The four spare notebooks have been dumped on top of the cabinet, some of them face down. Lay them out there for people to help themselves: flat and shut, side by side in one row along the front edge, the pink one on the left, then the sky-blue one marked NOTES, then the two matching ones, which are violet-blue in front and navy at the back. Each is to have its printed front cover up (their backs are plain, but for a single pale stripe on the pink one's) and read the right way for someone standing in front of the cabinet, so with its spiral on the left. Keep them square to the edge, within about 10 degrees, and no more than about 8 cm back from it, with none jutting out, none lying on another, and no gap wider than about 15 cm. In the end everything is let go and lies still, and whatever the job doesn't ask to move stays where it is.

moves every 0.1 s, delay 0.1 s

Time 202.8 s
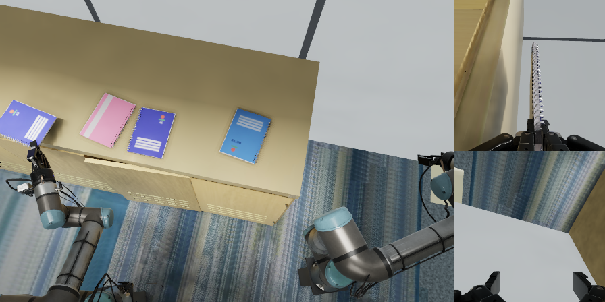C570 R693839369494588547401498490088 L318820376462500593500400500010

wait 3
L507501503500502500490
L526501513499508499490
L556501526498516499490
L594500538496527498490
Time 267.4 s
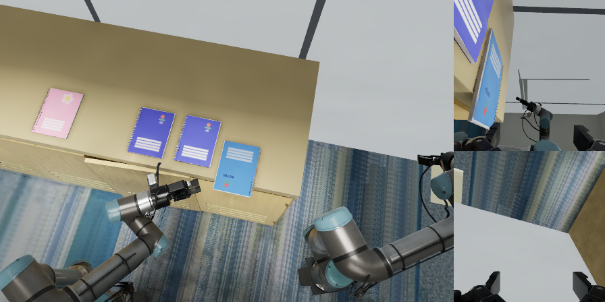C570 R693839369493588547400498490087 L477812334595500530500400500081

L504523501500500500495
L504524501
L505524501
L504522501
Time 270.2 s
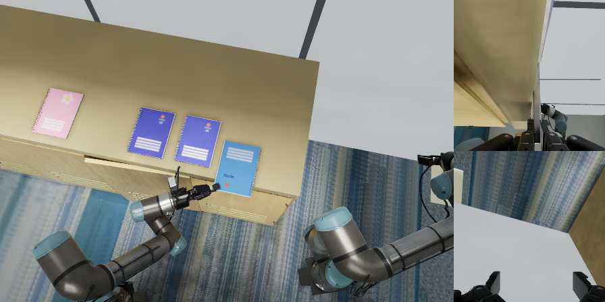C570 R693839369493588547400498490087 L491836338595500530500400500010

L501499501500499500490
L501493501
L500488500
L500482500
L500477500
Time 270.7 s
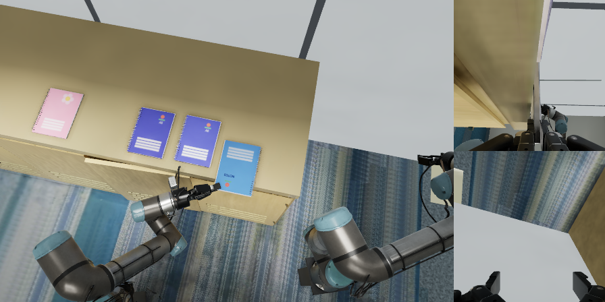C570 R693839369493588547400498490087 L491836338595500531500400500010

L500474500
L499473500
L499473500
L499473500
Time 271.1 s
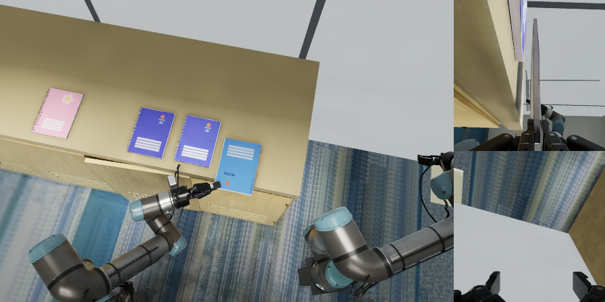C570 R693839369493588547400498490087 L491830338595500531500400500010

L499473500
L499473500
L499473500
L499479500
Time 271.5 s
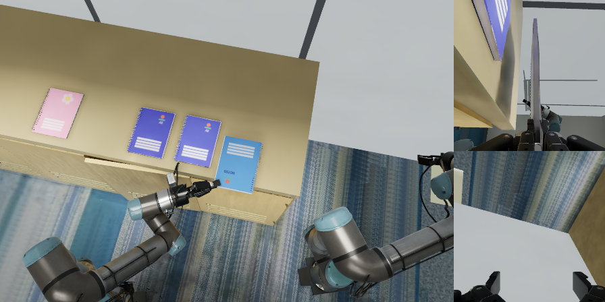C570 R693839369493588547400498490087 L491824338595500531500400500010

L499485500
L499490500
L499494500
L499496500
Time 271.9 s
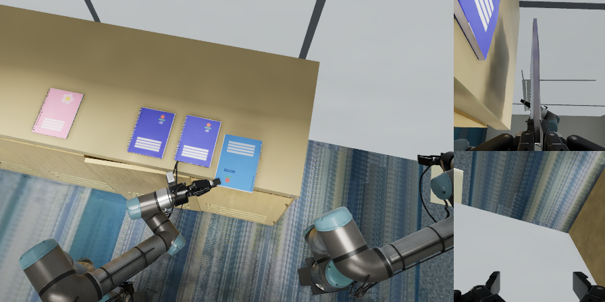C570 R693839369493588547400498490087 L491821338595500531500400500010

hold
hold
hold
hold
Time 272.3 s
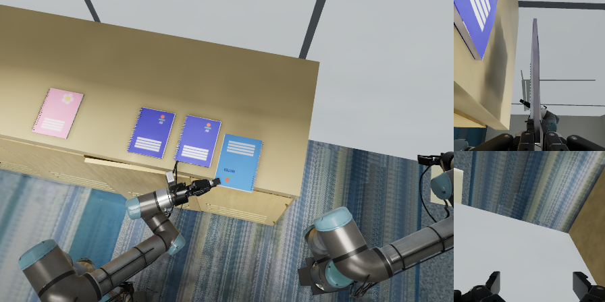C570 R693839369493588547400498490087 L491820338595500531500400500010

hold
L501500501
L504500505500499500490
L509499511500496500491
L516498520500493500491
L523497528499490500491
L529496535499487500490
L534495541499485500490
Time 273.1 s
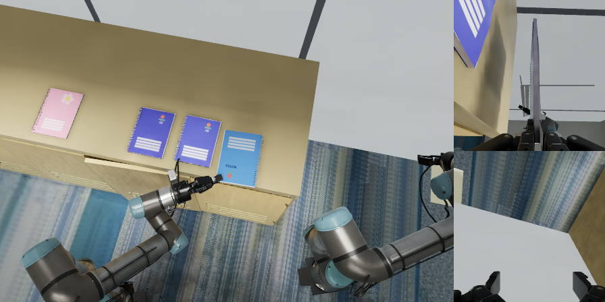C570 R693839369493588547400498490087 L494819343593500536500400499010

L539494546500482500490
L542494549500480500490
L545494551500477500490
L546494550500475501490
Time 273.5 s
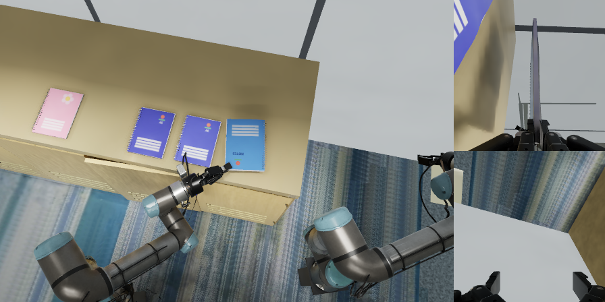C570 R693839369493588547400498490087 L502817354587499549499400500010

L547495548500473501490
L546495545500471501490
L545496540500470500490
L543498533500469500490
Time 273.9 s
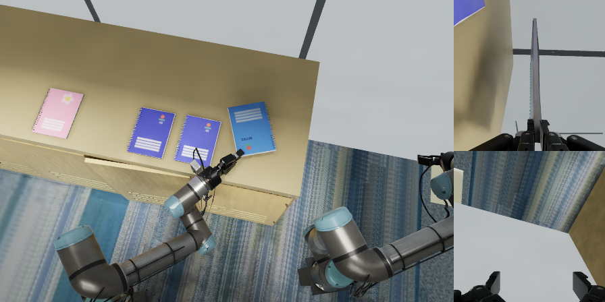C570 R693839369493588547400498490087 L513815366574500567500400499010

L540499525500468500490
L536501516500468500490
L532503507500467500490
L528505497500467500490
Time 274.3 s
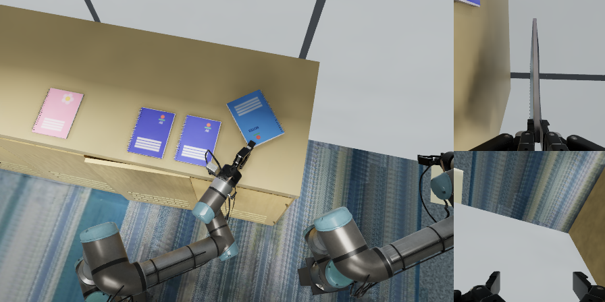C570 R693839369493588547400498490087 L523814374554499584500400499010

L523506487499467500491
L519508477499467501490
L515509467499468501490
L511510459500469501491
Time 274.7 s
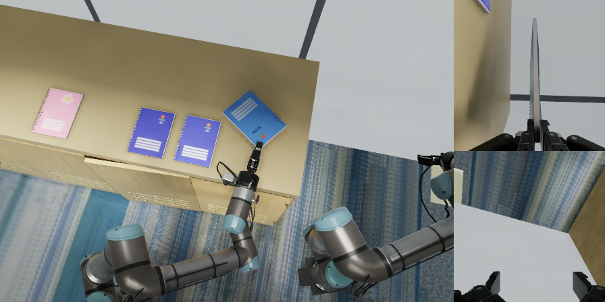C570 R693839369493588547400498490087 L528815372529499596500400499010

L507511451500470500490
L504512445500471500490
L501513441500472500491
L498513438499473500491
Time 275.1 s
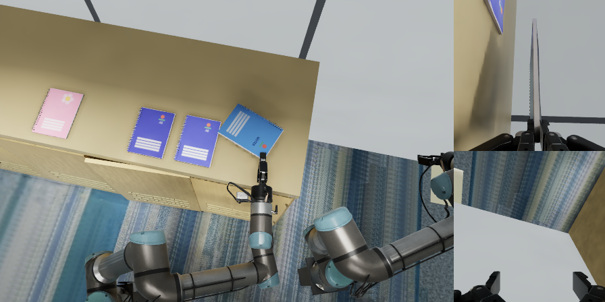C570 R693839369493588547400498490087 L530817362503499600500400499010

L497513437499475501491
L495513438499478501491
L495512441500480501490
L495511446500483501491
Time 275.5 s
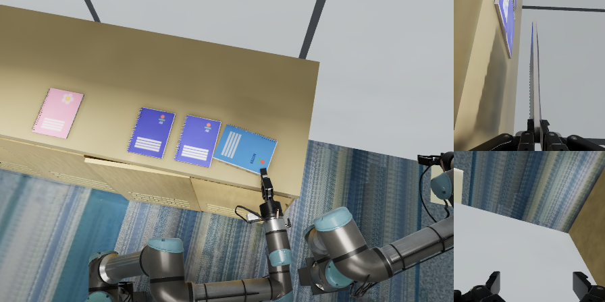C570 R693839369493588547400498490087 L530819348482500598500400500010

L496510453500485501491
L497508461500489500491
L498507471500492500491
L499505481500495500491
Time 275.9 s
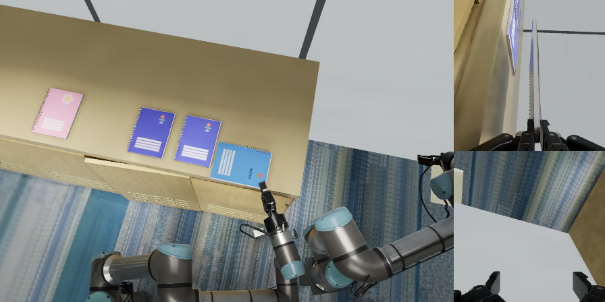C570 R693839369493588547400498490087 L528821336470500595500400500010

L500504488
L501503493
L501502496
L502502498
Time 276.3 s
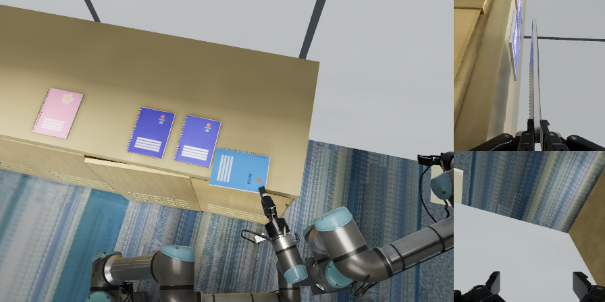C570 R693839369493588547400498490087 L528822333466500594499400500010

L502502498
L502502498
L502502498
L502502499
L502502499
L501501499
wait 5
L501507499
L501513500
L500518500
L501523500
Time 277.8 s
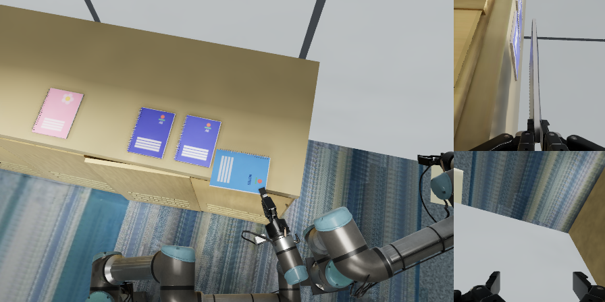C570 R693839369493588547400498490087 L528823332466500594500400500010

L500521500
L500522500
L500523500
L500524500
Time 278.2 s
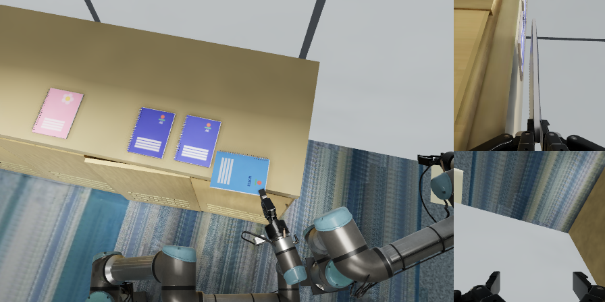C570 R693839369493588547400498490087 L528828332466500594500400500010

L500525500
L500523500
L501517500
L501512500
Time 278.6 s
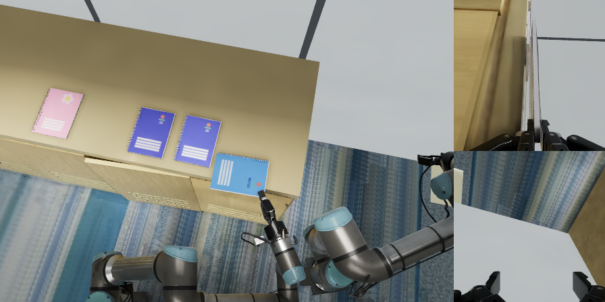C570 R693839369493588547400498490087 L528834332466500594500400500010

L501508500500500500526
L500505500500500500526
L500503501500500500535
L500503501500500500535
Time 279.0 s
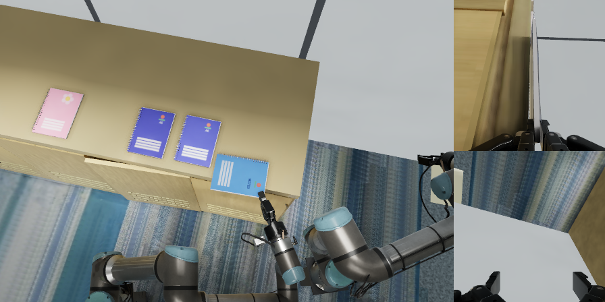C570 R693839369493588547400498490087 L528836332466500594500400500016

L500502495500500500527
L501502489500500500513
L501502483500500500505
L501501479
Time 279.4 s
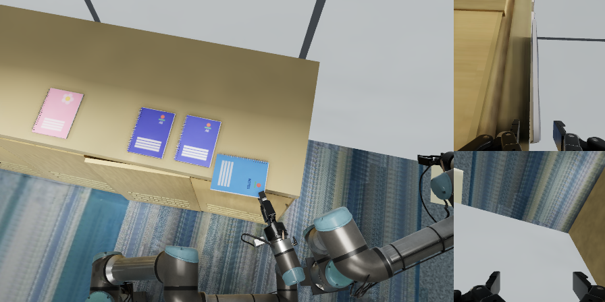C570 R693839369493588547400498490087 L528836331466500594500400500047

L501500477
L500499481
L500497481
L500495481
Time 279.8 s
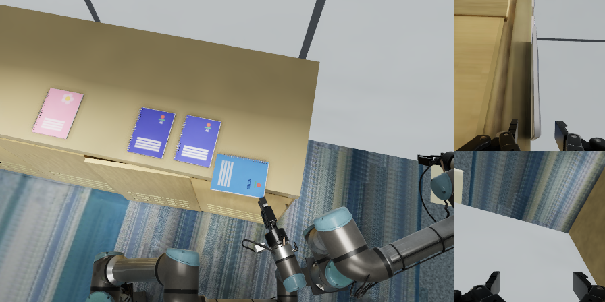C570 R693839369493588547400498490087 L529837326466500594500400500049

L500494480
L500493481
L501489486500508500500
L501484491500516500500
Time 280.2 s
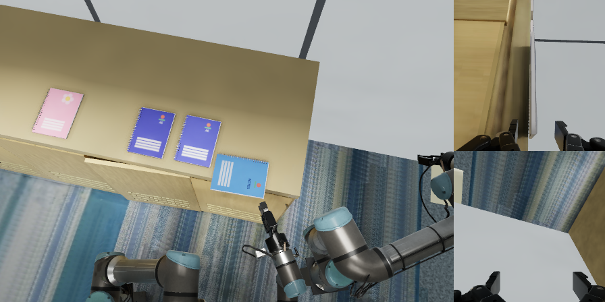C570 R693839369493588547400498490087 L529836321466500594500400500049

L502480495500524500500
L502477498500529499500
L502476499500532499500
L502475499500533499500
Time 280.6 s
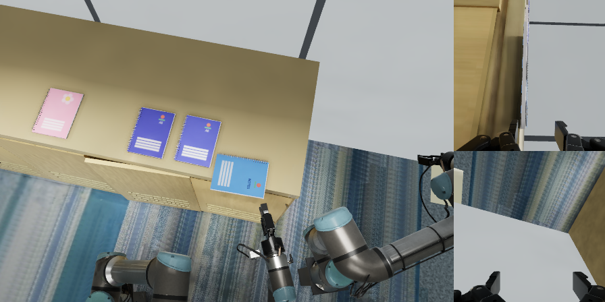C570 R693839369493588547400498490087 L530831320483500599501400500049

L502475499500534500500
L502475499500534500500
L501481499500526500500
L500487499500518500500
